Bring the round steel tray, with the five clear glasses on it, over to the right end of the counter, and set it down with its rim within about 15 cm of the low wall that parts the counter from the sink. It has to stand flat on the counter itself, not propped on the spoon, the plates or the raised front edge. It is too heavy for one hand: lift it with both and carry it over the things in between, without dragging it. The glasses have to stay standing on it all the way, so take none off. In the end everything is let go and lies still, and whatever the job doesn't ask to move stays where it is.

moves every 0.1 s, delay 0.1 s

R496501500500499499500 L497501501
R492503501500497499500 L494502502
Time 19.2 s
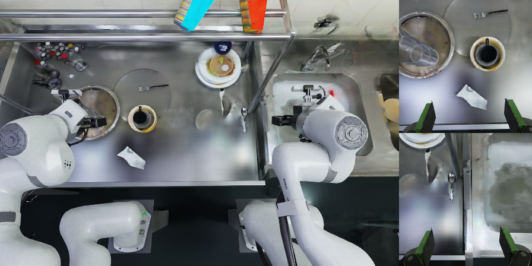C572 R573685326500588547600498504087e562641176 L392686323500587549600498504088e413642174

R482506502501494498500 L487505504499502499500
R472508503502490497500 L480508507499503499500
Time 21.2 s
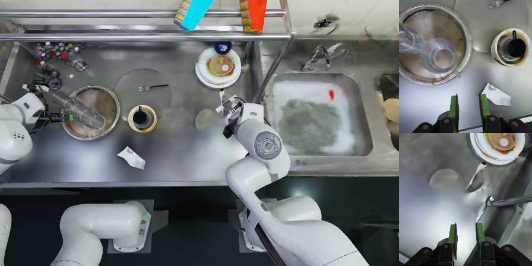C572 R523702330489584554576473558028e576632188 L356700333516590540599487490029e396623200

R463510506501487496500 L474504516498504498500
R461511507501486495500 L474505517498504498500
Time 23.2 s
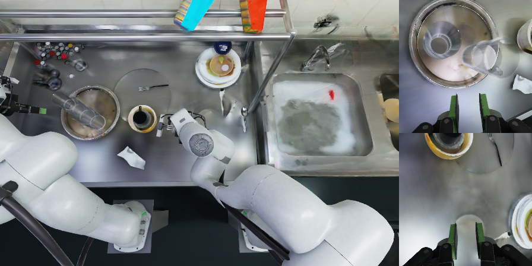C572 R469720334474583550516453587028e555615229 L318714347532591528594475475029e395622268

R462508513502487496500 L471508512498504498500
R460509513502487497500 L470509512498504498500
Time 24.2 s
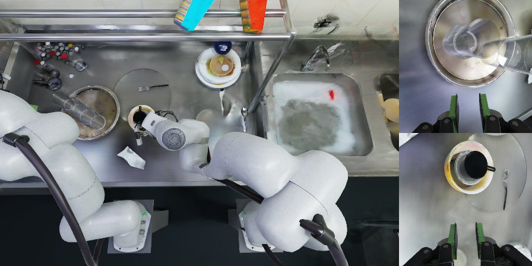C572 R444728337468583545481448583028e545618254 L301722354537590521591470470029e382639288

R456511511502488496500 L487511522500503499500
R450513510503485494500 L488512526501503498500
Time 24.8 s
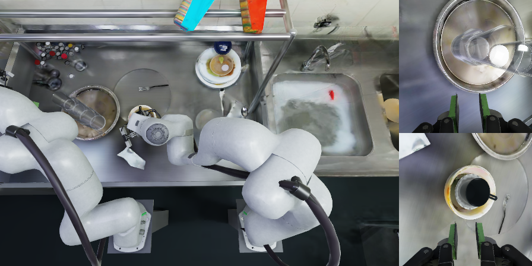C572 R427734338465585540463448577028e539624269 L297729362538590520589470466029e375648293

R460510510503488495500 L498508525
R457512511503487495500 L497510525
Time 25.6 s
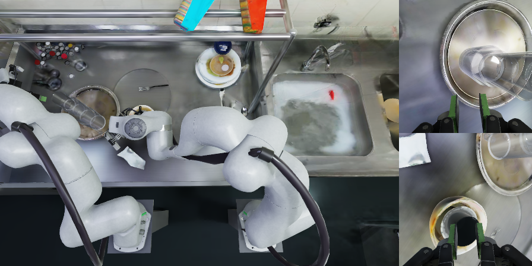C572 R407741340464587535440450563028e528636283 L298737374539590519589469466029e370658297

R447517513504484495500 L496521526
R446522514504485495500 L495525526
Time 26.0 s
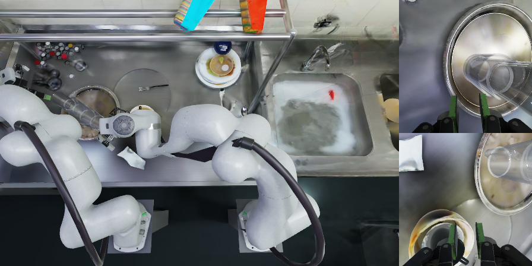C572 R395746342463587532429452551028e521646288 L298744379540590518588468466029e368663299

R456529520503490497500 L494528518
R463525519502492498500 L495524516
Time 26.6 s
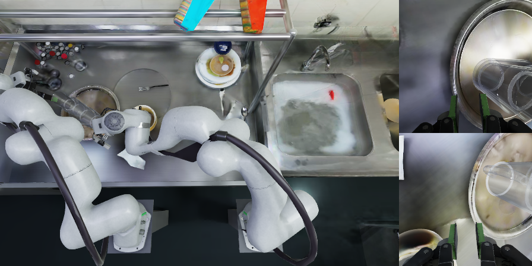C572 R383758347463588528422454542028e511664294 L298757382539590518588468466029e365671300

R485513514 L496509511
R487510512 L496507511502498500500
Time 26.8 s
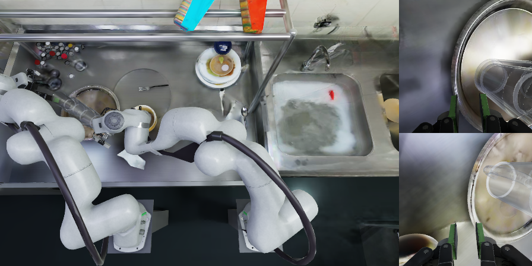C572 R381761348463588528422454542028e510668294 L298759382539590518588468466029e365672301

R489508511 L496506511502498500500
R490507511 L496505510502498500500
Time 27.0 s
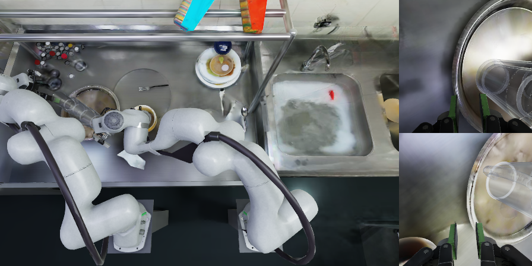C572 R380763349463588528422454542028e509670294 L298760383539590518588468466029e365673301

R491507510 L496505510502498500500
R492504509 L496503509502498500500
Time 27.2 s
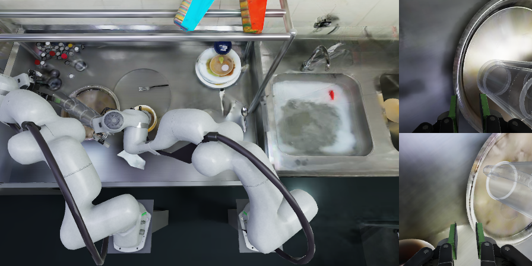C572 R379764350463588528422454542028e508672294 L298762383539590517588468466029e365674301

R492505508 L497503509502498499500
R492505508 L497503509502497499500
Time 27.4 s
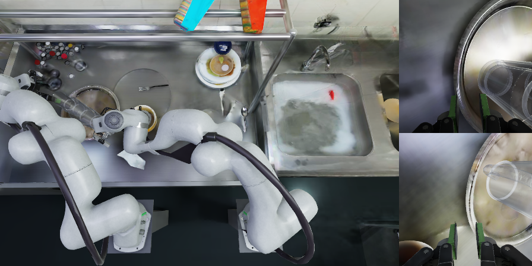C572 R379765351463588528422454542028e507673294 L298762383539590517588468466029e364675301

R492504507 L496502509502497499500
R493503506 L496501509502498500500
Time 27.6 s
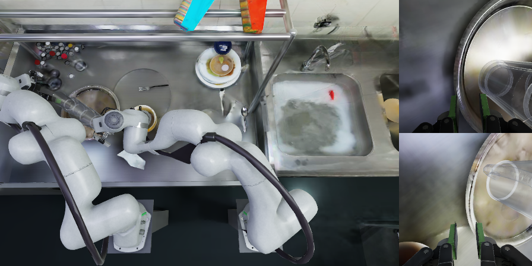C572 R378766351463588529422454542028e507674294 L298763383539590517588468466029e364675301

R494501505 L496499509503498500500
R495499505 L497498509503498500500
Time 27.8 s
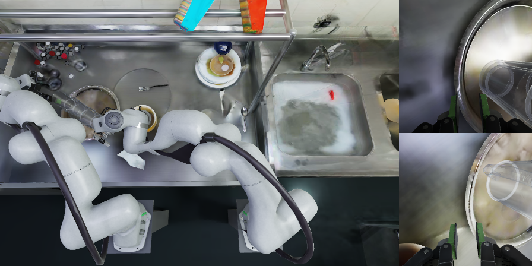C572 R378767351463588529422454542028e507675294 L298764383539590517589468466029e364675301

R495498505 L497498509503498500500
R495498505 L498498508502498499500
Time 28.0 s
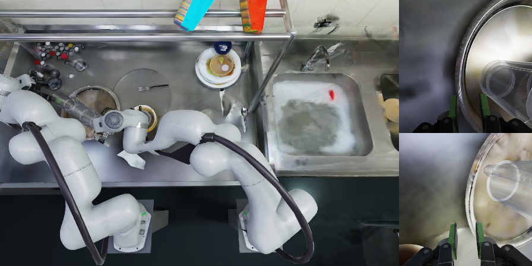C572 R378767352463588529422454542028e506675294 L297764384539590518589469466029e364675301

R495499504 L498498507
R496500502 L498499505
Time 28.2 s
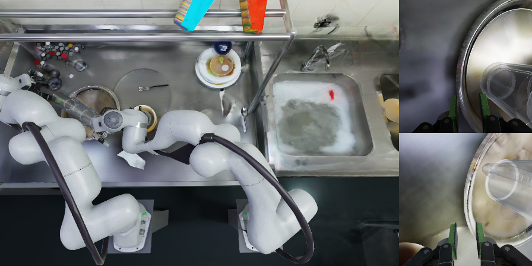C572 R377766352463588529421454541028e506676294 L297763385539590519589469466029e364676301

R498501501 L498500502
hold
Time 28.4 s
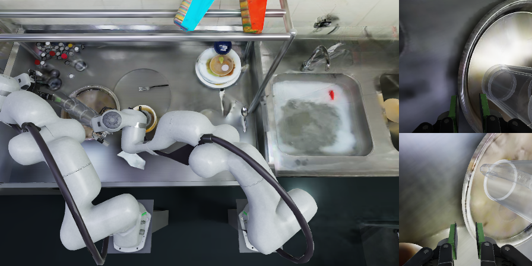C572 R376767352463588530421454541028e505677294 L297763385539590520589469467029e363676301

hold
L502500500
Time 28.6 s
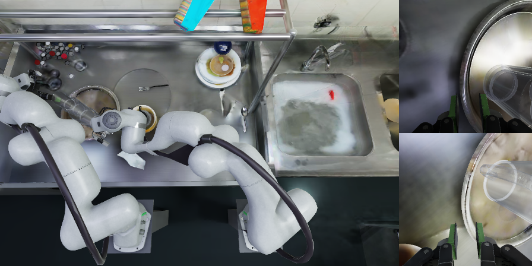C572 R376767353463588530421454540028e505677294 L296763386539590520589469467029e363677301

L503499499
L502499499
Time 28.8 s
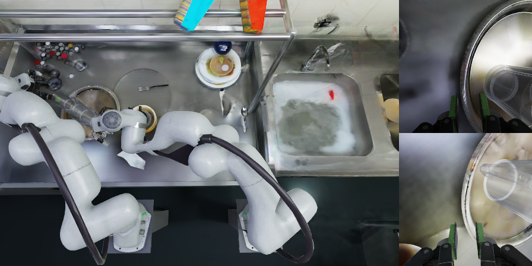C572 R376767353463588530421454541028e505677294 L296764386539590520589469467029e363677301

L502499498
L501499498
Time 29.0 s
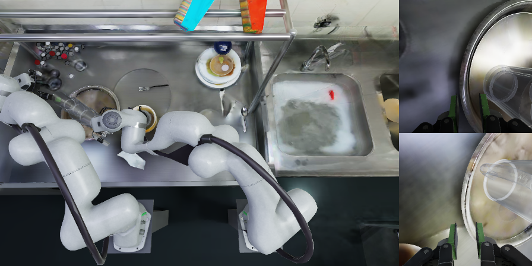C572 R376767353463588530421454541028e505677294 L297763386539590520589469467029e363677301

hold
hold
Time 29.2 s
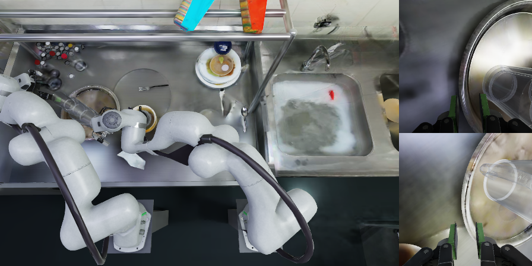C572 R376767353463588530421454541028e505677294 L297764385539590520589468467029e362677300

hold
R497505498501500501500 L496506498500500499500
R494511497 L493512497500500497500
R491518499 L496518499
R487523502 L499522502
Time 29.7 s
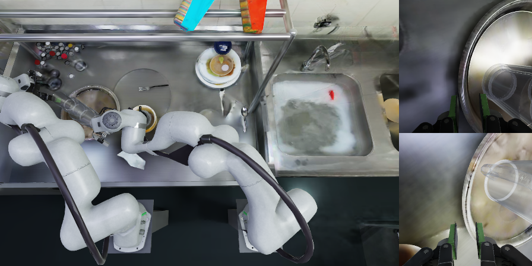C572 R376768352464588530421454540028e504678293 L296765384541589520588466467029e361679300

R484526507 L504525506
R483526510501500503500 L508523508
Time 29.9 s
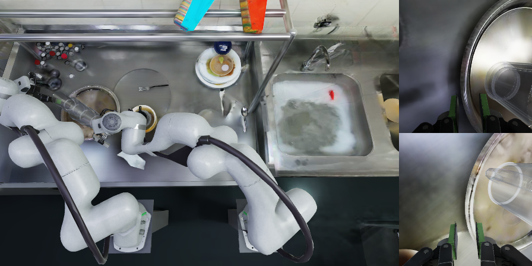C572 R376771352464588530421454540028e504680293 L296768384542589520588465467029e360681300

R485521510 L506518509
R486518509 L504515509
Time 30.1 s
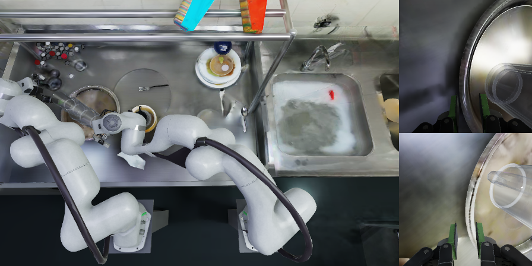C572 R374774353464588530421454540028e502684292 L298771384543588519587464467029e360682300

R487515508 L503514509
R488512507 L503513508
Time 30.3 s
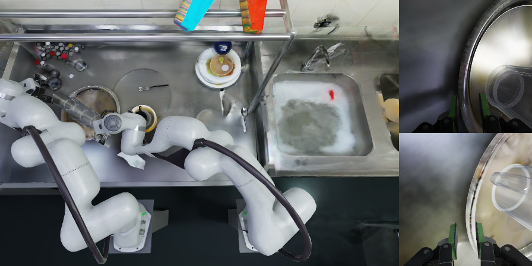C572 R373777354463588530421453540028e501688292 L299773385544588519587464467029e360683300

R489511506 L503513508
R490511505 L503514507
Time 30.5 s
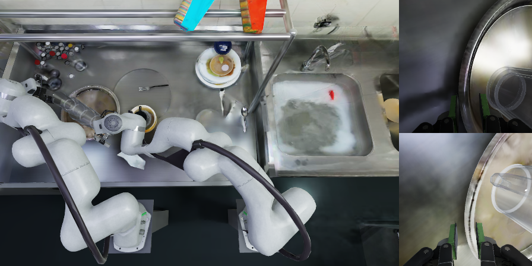C572 R372779355463588531421453539028e500691291 L299774385544588519587464467029e360684300

R490510505 L503514507
R492509504 L502512506
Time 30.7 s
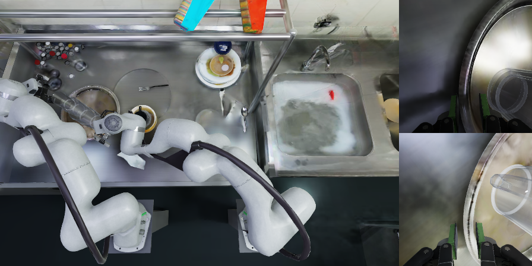C572 R371780356462587531421452539028e499693291 L300775386543588519587464467029e360684301

R493508503 L502511505
R493507502 L501509505
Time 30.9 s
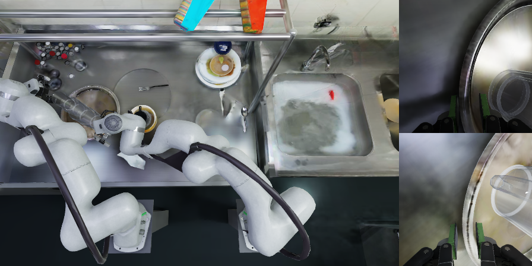C572 R371781356462587531421452539028e499695290 L300776386543588519587464467029e360685301

R495505501 L501508505
R495504501 L500506504
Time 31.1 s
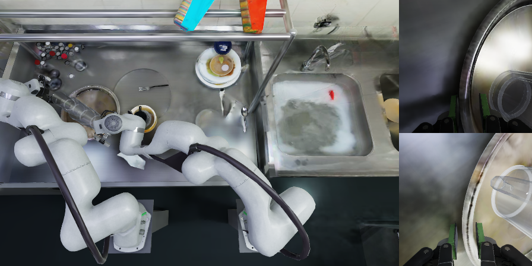C572 R370781356462587531421452539028e498696290 L300777386543588519587464467029e361685301

R496503500 L500506504
R497502500 L500505504
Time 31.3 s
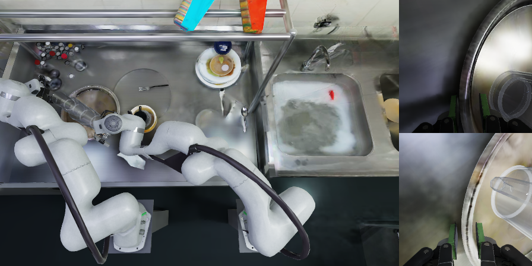C572 R370782356462587531421452539028e498697289 L300777386543588519587464467029e361685301

R497502500 L500505504
R497502500 L501505503
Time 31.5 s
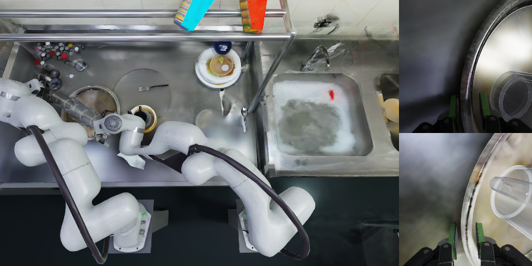C572 R370782356462587531422452539028e498697289 L300777387542588520588465467029e361685301

R497502500 L501504501
R498502500 L501502499
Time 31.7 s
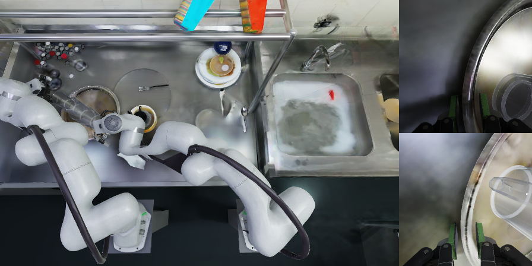C572 R370782356462587531422452540028e498698289 L300778388542589520588466467029e361685301

R499502500
L500499498
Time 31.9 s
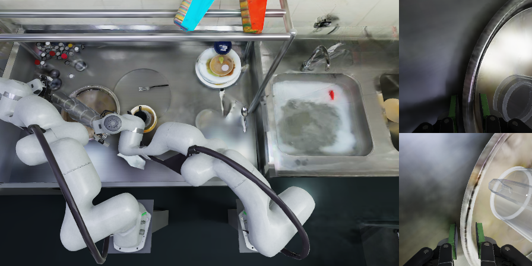C572 R369782356462587531422452540028e497699288 L300779388542589520588466467029e361685302

L500497499
L500497499
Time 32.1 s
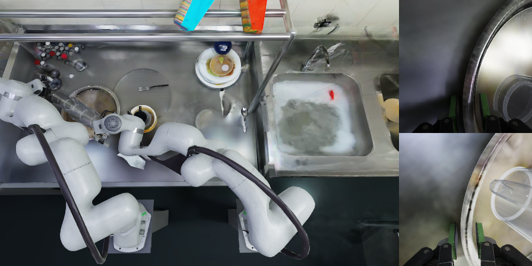C572 R369783356462587531422452540028e497699288 L300779388542589520588466468029e361685302

L500497499
L500497499
L500497499
L500497499
L500498499
L500498499
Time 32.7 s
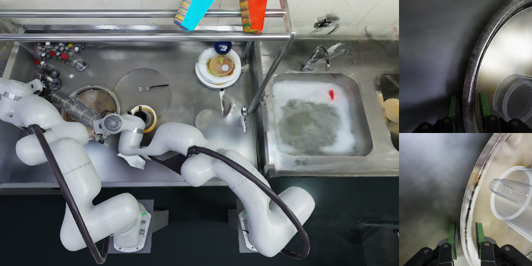C572 R369782357462587531422452540028e497699288 L300779388542589520588466467029e361685302

hold
hold
